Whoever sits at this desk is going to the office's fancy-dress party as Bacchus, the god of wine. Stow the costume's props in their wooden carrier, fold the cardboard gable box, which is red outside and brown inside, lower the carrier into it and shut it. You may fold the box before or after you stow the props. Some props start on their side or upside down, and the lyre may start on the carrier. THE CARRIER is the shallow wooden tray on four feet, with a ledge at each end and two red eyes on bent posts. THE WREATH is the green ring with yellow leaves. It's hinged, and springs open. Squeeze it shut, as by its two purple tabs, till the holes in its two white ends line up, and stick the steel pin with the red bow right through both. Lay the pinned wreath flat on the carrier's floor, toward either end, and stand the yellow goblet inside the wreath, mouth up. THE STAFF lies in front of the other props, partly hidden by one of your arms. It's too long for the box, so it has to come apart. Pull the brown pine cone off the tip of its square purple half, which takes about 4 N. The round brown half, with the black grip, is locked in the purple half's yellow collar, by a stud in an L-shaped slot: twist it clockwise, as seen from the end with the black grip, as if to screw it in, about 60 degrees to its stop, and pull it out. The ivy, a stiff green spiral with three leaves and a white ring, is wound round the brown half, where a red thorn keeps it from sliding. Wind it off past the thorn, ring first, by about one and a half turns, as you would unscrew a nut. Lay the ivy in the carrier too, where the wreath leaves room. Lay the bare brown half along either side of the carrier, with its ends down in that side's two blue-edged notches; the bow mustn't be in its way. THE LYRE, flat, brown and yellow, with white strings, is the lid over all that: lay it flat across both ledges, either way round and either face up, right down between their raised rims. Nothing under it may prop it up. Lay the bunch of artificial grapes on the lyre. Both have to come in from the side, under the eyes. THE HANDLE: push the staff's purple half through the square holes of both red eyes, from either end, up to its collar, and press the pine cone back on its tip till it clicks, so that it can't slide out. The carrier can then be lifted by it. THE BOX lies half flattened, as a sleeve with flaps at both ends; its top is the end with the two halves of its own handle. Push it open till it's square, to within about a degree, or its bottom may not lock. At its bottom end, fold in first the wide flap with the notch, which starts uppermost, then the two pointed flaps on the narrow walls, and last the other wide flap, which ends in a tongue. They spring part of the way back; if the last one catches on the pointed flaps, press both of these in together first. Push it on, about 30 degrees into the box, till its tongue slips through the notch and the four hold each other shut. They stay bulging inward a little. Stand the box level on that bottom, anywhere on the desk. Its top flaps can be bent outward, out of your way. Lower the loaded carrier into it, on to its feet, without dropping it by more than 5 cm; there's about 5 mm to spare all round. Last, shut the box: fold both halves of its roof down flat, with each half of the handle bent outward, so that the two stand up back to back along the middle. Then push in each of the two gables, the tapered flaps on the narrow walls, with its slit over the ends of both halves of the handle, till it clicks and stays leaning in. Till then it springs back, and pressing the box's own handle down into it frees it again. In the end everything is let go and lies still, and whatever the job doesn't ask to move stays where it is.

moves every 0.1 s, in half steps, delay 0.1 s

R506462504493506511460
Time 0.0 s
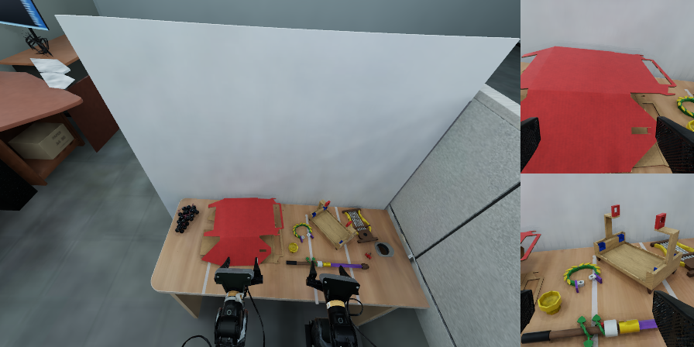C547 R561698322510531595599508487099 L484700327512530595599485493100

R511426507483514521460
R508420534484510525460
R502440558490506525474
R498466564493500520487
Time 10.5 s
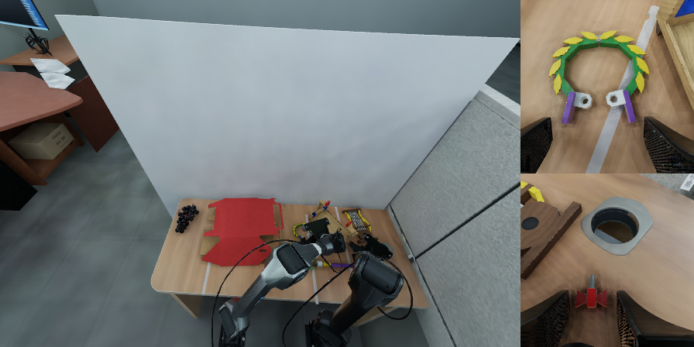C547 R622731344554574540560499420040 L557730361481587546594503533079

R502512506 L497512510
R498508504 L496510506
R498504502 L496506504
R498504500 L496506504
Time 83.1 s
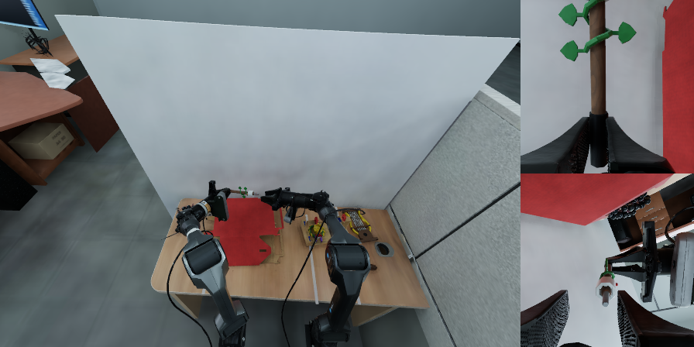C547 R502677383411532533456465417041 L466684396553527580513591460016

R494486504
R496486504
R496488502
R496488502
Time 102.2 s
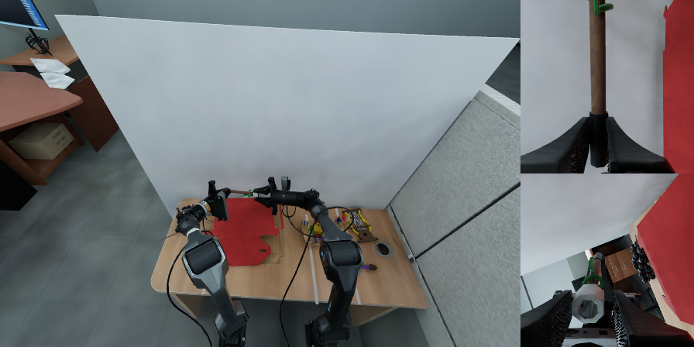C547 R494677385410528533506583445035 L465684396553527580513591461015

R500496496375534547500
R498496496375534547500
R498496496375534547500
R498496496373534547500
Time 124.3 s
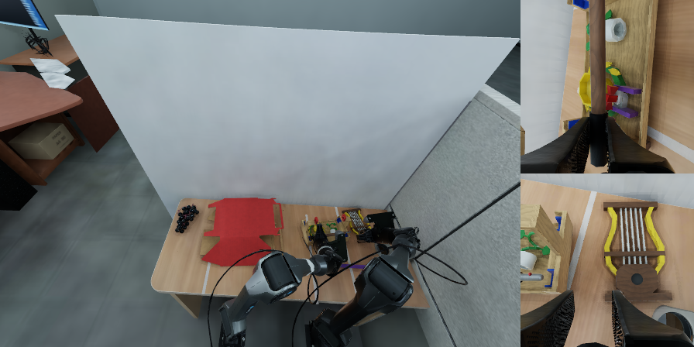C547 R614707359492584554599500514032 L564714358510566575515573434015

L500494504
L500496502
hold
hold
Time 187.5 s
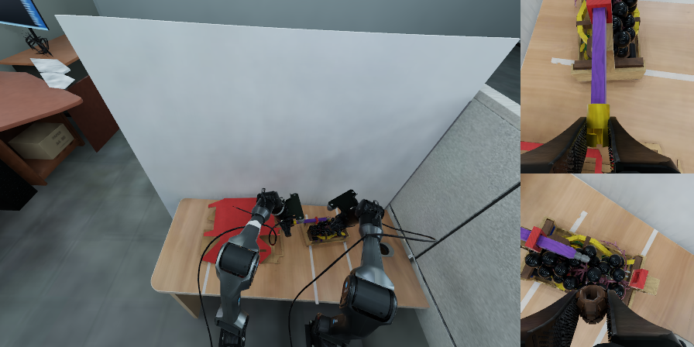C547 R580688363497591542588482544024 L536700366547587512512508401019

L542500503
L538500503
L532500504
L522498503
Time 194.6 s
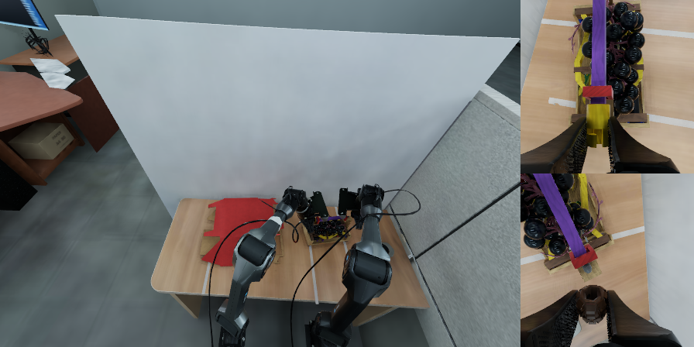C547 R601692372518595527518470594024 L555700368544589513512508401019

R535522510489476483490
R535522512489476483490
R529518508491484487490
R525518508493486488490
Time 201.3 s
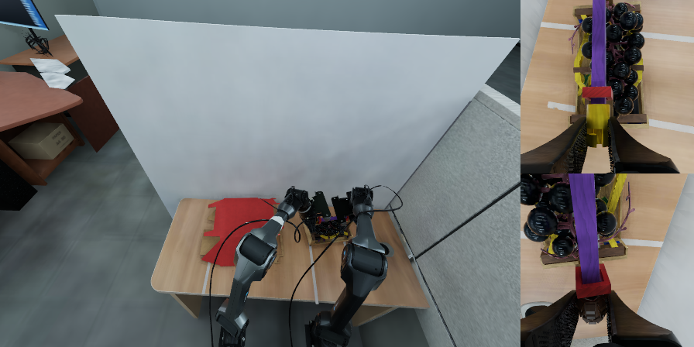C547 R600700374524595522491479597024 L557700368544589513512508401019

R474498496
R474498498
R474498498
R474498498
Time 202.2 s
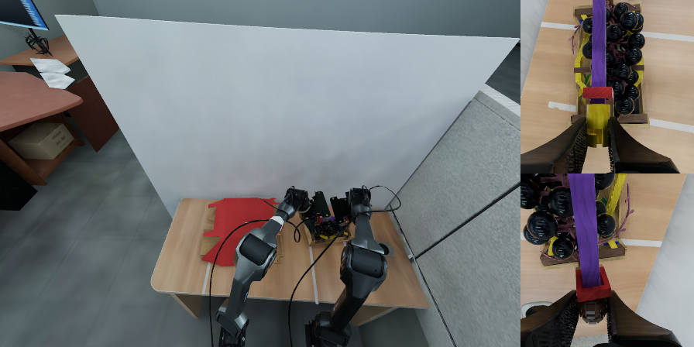C547 R599700374525594523492479597024 L557700368544589513512509401019

R484498497
R484500497
R484500497
R484500497
R484500497
R484500497
R484500497
R484500497
R484500499
R490500499 L500502500498500500514
R496500500 L500502500498500500510
R500500500 L500500500500500500507
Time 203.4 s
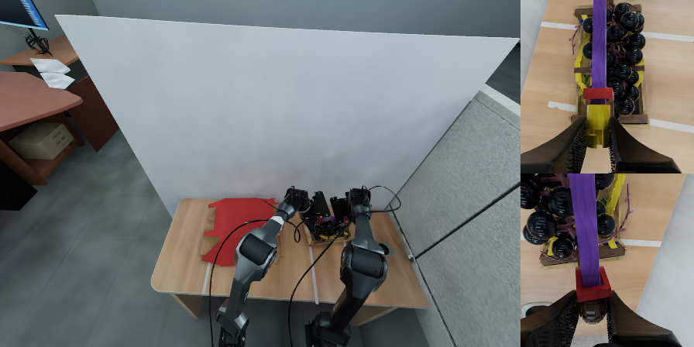C547 R598700374524594523491479597024 L557700369545589513514508401028

R508498499 L496496494
R512498501 L493492492500506502500
R514498501 L493490492500506502500
R514498501 L491488493500506502500
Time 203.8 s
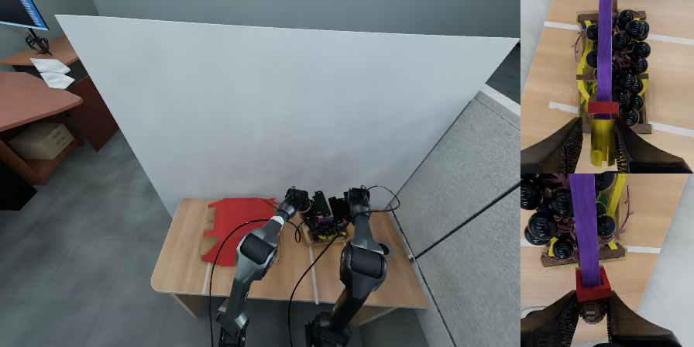C547 R597700374523595523491479597024 L558700369545588514514508401028

R514498501 L491488493500506502500
R514498501 L491490493500506502500
R512498501 L491490493
R510498503 L491492493
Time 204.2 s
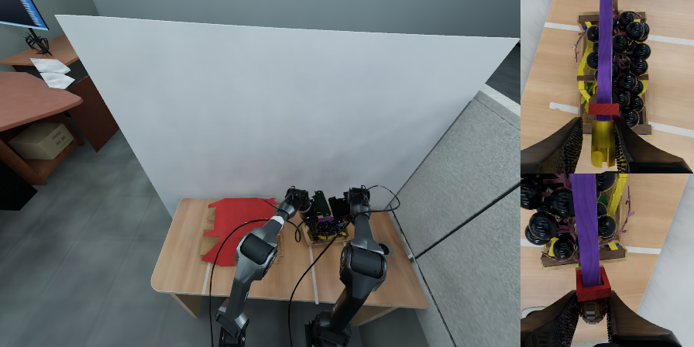C547 R597700373523595522490479597024 L558700369545588514514508401028

R510498503 L491492493
R510498501 L491492493
R508498499 L492492495
R508498499 L494494496
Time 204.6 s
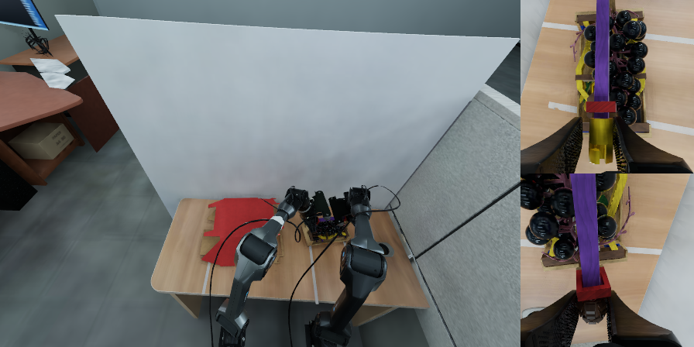C547 R597700373522595522490480597024 L557699368544589513512508401028

R506500502 L496496498
R504500502
hold
hold
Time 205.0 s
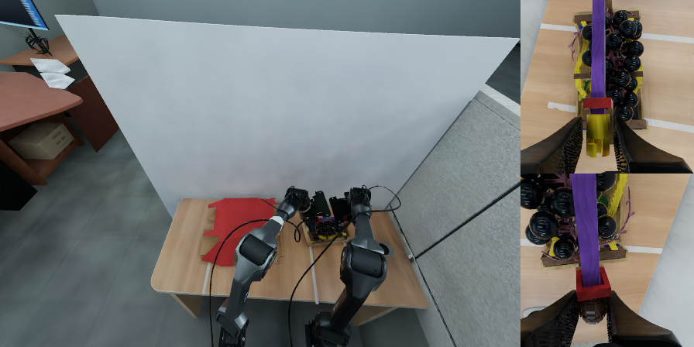C547 R597700373522595522491480598024 L557699368544589512511508401028

hold
L500500502500498502472
L500502502498498502472
L500500502500500500483
L498500502500500500483
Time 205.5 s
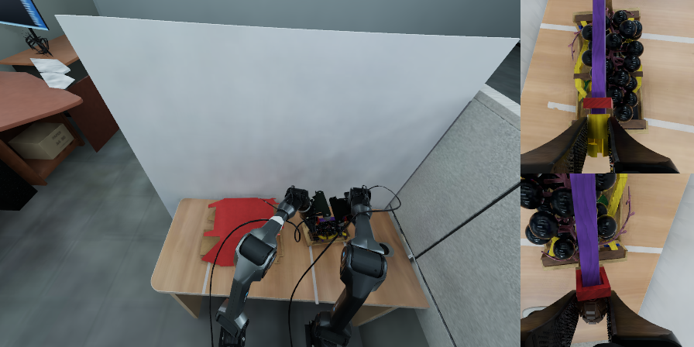C547 R597700373522595522491480598024 L557698368544589512512508401018

L500502502500500500483
hold
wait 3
R496500500
R490500499
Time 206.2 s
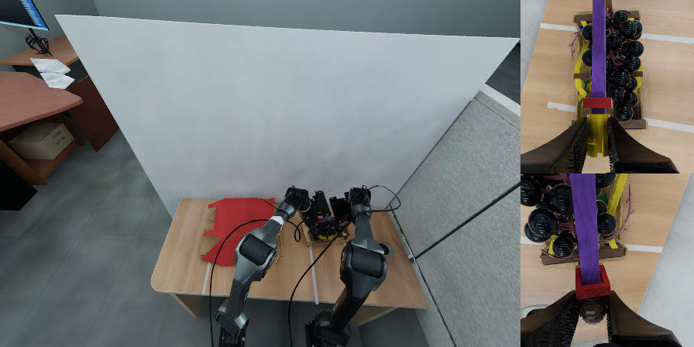C547 R598700373523595522490480597024 L557698368544589512512508401018

R486500497
R480500497
R478500493
R474500494
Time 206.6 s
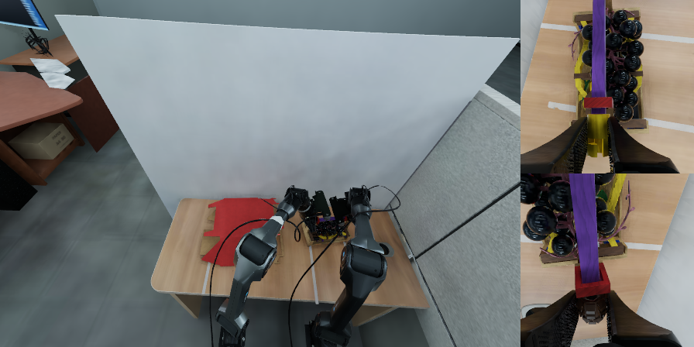C547 R598700374524594522491480597024 L557698368544589512512508401018

R474500494
R476500494
R476500494
R476500494
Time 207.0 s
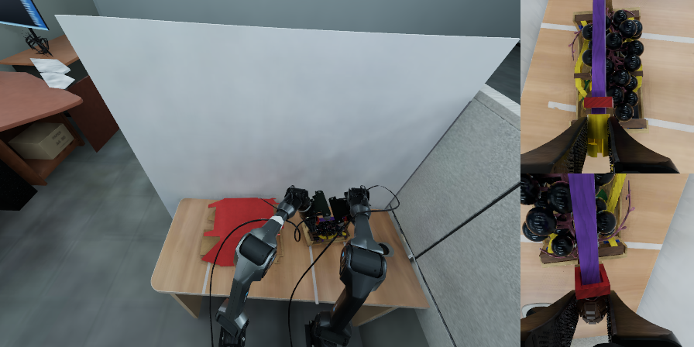C547 R598700373525594522491479597024 L557698368544589512511508401018

R480500493
R482500495
R484498495
R486498499
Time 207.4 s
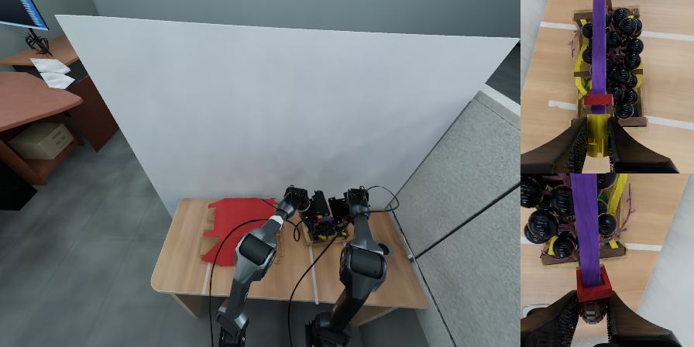C547 R597700373525594523491479597024 L556698368544589512511508401018

R488500499
R490500497
R490500497
R492500497
R492500497
R492500497
R492500497
R492502497
R492500497
R492502497
R492502497
R492502497
R490502497 L508500499
R486502497 L512500501
R488502497 L514500501
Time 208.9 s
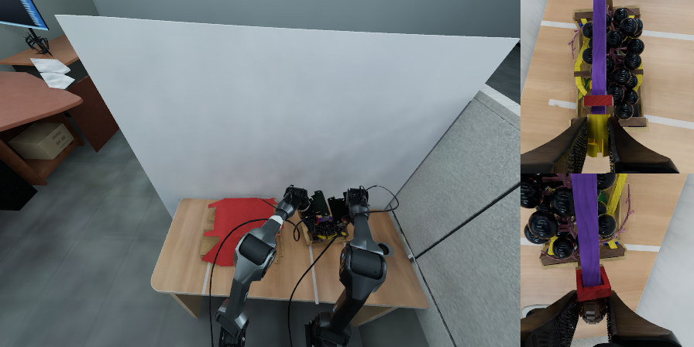C547 R597699373525594523491478597024 L556698368544589512512508401018

R490502497 L518500501
R492504497 L524498502
R492504497 L526498502
R492504497 L526498502
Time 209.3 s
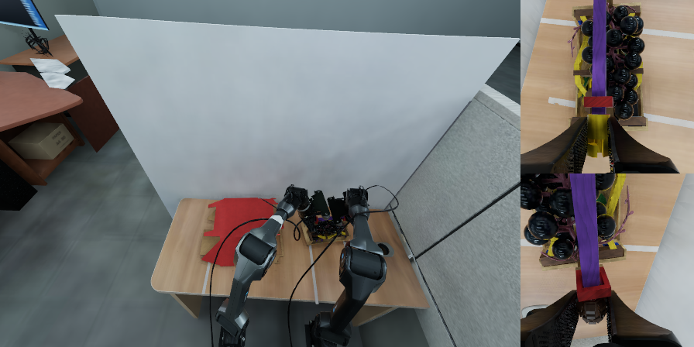C547 R596699374525594524491478597024 L556699368542590511512507401018

R492504497 L526498502
R492504497 L526498502
R492504497 L526498502
R492504497 L526498502
R492504497 L526498502
R492504497 L526498502
R492504497 L526498502
R492504497 L526498502
R492504497 L526498502
R492504497 L526498502504500496490
R492504497 L526498502504500496490
R492504497 L526498502504500496490
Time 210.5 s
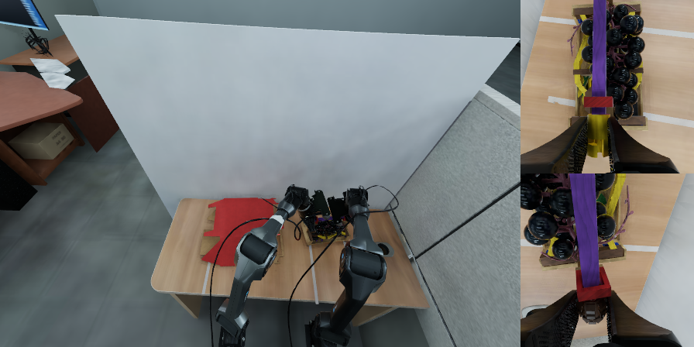C547 R596699374525594524491478597024 L556699368541590511512507401018

R492504497 L526498502504500494490
R492504497 L526498502504502494490
R492504497 L524498502504502494490
R492506497 L524498502504500494490
R490508497 L526498502504502494490
R490508497 L526498502504502494490
R490510497 L524498502504500494490
R490512497 L526498502504502494490
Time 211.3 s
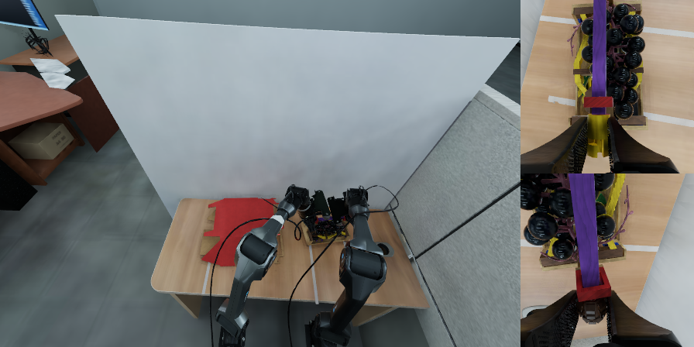C547 R596699374525594524492478597024 L556699368541590511512507401018

R490514497 L526498502504502494490
R490514497 L526498502504502494490
R490516497 L526498502504500494490
R490516497 L524498502504502494490
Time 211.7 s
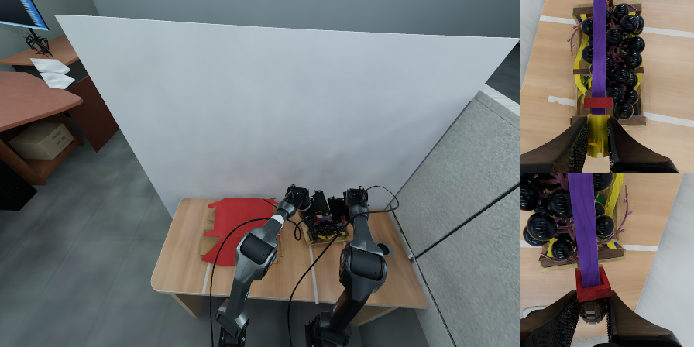C547 R596699374525594524492477597024 L556699368541590511512507401018

R490516497 L526498502504502494490
R490516497496496500490 L526498502504502494490
R490516497494496500490 L524498502504500494490
R490516497494496500490 L524498502504500494490
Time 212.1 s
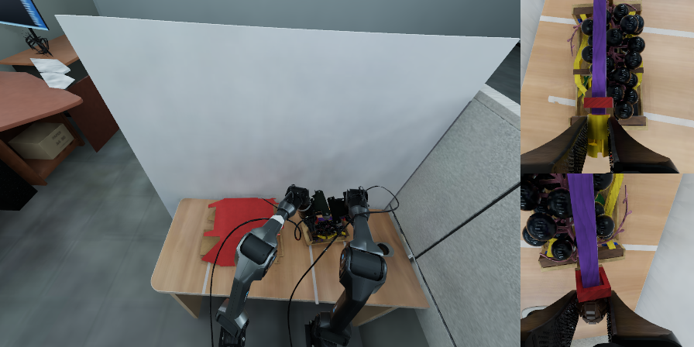C547 R596699374525593525492476597024 L556699368541590511512507401018

R490516497494496500490 L524498502504502494490
R490516497494496500490 L526498502504502494490
R490516497494496500490 L524498502504502494490
R490516497494496500490 L524498502504500494490
R490516497494496500490 L526498502504502494490
R490516497494496502490 L524498502504500494490
R490516497494496502490 L524498502504500494490
R490516497494496502490 L526498502504502494490
R496514498494496502490 L520498503504502494490
R500512498494496502490 L516498501504502494490
R504510498494496500490 L514498501504502494490
R508508499494496500490 L508500499504502494490
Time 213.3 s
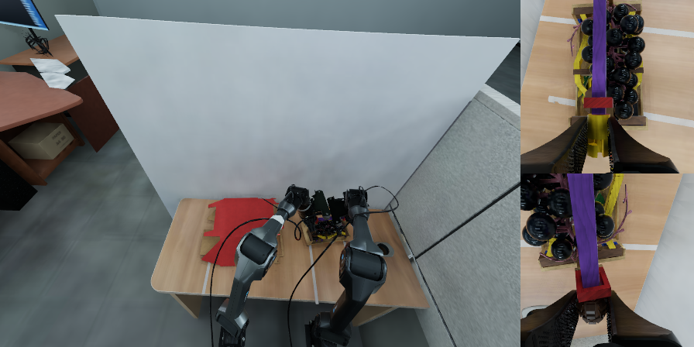C547 R596699374526593525492476597024 L556699368541590511512507401018

R514506501494496500490 L504500500504502494490
R516506501494498500490 L502500500504502496490
R518506501 L504500500
R518508501 L506500500
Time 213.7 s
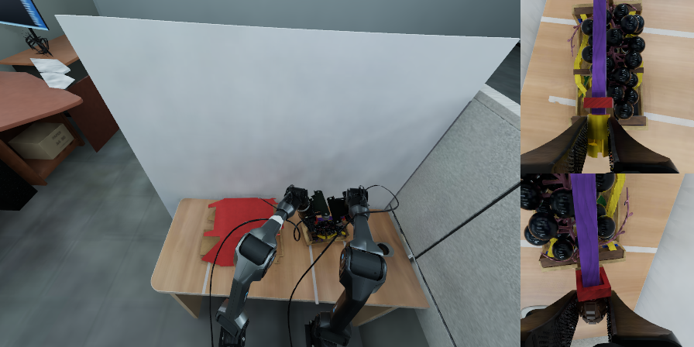C547 R596699374524594524490478597024 L555699368542590512512508401018

R518508501 L506500500
R518508501 L506500500
R518508501 L506500500
R518508501 L506500500
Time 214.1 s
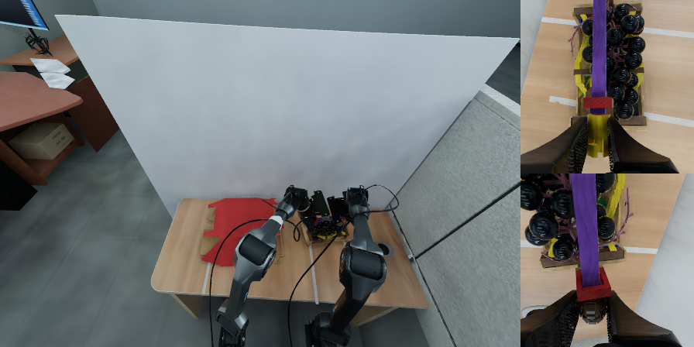C547 R596699374524594523490478597024 L555698368543590513512508401018

R518506501 L504500500
R514506499
R510504499
R508502499
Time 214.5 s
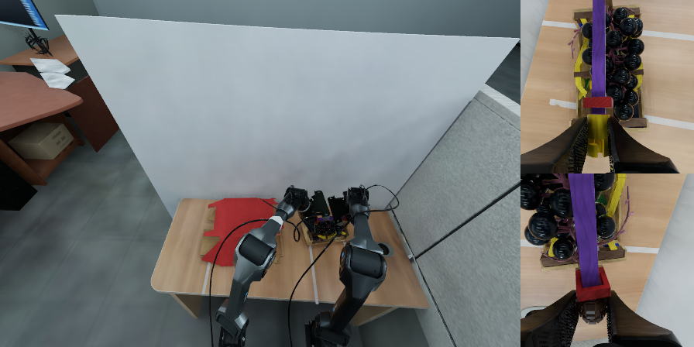C547 R596700374524594523491479597024 L556699368544589513512508401018

R506500500
R506500500
R504500500
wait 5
L498500498498500500514
L498500500498500500510
L498500500498500500507
hold
